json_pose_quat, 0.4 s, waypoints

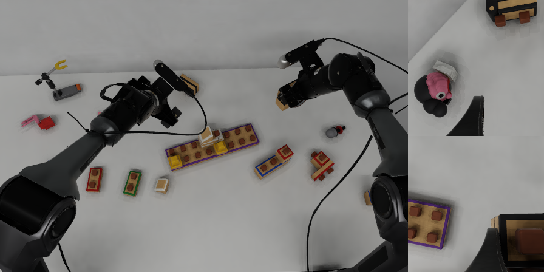R 444 -250 160, 39 19 -90, 47 -88 2, 63. L 456 82 122, 54 -15 -83, -66 -68 -31, 79. Camera 5 1 853, 43 -3 -90, -6 -100 1
{"right": {"position": [0.444, -0.250, 0.160], "rotation": [0.046, -0.946, -0.236, -0.217], "gripper": 0.063}, "left": {"position": [0.456, 0.082, 0.122], "rotation": [0.046, -0.872, 0.394, -0.287], "gripper": 0.079}}

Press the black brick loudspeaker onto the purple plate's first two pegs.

{"right": {"position": [0.413, -0.188, 0.159], "rotation": [0.035, -0.953, -0.170, -0.249], "gripper": 0.052}, "left": {"position": [0.494, 0.096, 0.124], "rotation": [0.034, -0.853, 0.337, -0.398], "gripper": 0.085}}
